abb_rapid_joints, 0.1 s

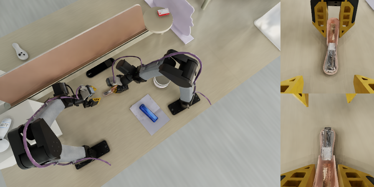R joints 38 111 52 11 -38 -31, 279 35 28, 5 81 -59, 100 -9 -4, 23. L joints -7 103 51 -28 57 77, 289 136 54, 0 -84 -54, -100 0 1, 56. Camera 2 3 800, 22 -12 -97, -47 -88 1
T_ROB_R: MoveAbsJ [37.8,111.2,52.2,11.4,-37.5,-31.0], vmax, fine, tool0;
T_ROB_R: g_MoveTo 22.9;
T_ROB_L: MoveAbsJ [-7.0,103.0,51.0,-27.6,56.8,77.1], vmax, fine, tool0;
T_ROB_L: g_MoveTo 56.0;

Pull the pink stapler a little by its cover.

T_ROB_R: MoveAbsJ [36.6,113.7,55.4,10.6,-43.2,-36.3], vmax, fine, tool0;
T_ROB_R: g_MoveTo 18.6;
T_ROB_L: g_MoveTo 55.4;
